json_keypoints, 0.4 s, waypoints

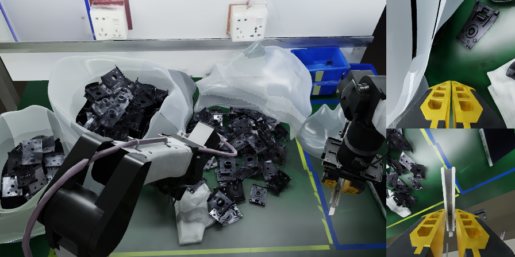R 242 -242 160, 0 -1 -100, -46 -89 1, 15. L 346 131 40, 43 44 -79, -28 -76 -58, 0. Camera -132 55 776, 65 -2 -76, -4 -100 0
{"right": {"points": [242.5, -241.6, 280.0, 250.0, -227.0, 159.9, 234.2, -257.8, 160.2]}, "left": {"points": [294.7, 77.4, 134.9, 343.2, 123.1, 34.6, 348.8, 138.3, 46.3]}}

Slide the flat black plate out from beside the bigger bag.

{"right": {"points": [242.6, -241.7, 280.0, 246.8, -233.6, 160.0, 237.6, -251.3, 160.1]}, "left": {"points": [324.1, 59.9, 131.4, 384.7, 95.8, 33.8, 393.1, 109.2, 46.0]}}
